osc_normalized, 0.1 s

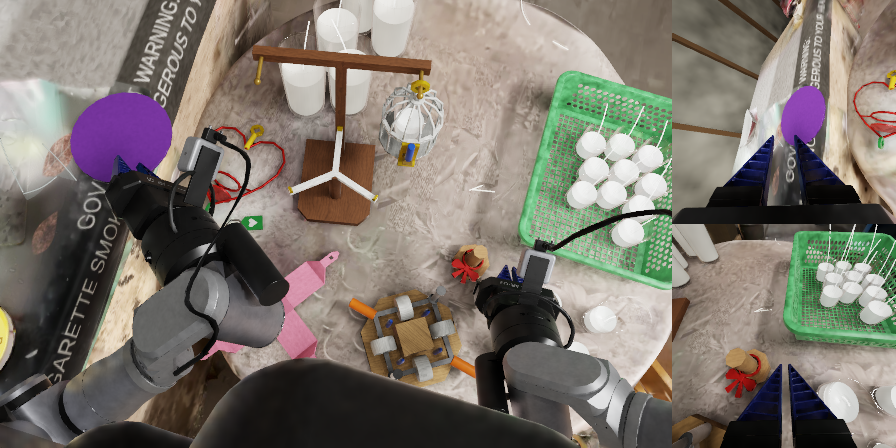R 415 -212 57, 77 4 -64, 6 -100 0, 11. L 352 351 266, 60 73 -33, 21 -54 -82, 31. Camera 138 7 914, 30 9 -95, 27 -96 0

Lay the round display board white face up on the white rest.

[0.000, 0.000, 0.000, 0.000, 0.000, 0.000, 0.80, -0.014, -0.022, -0.042, 0.093, 0.044, -0.016, 0.41]
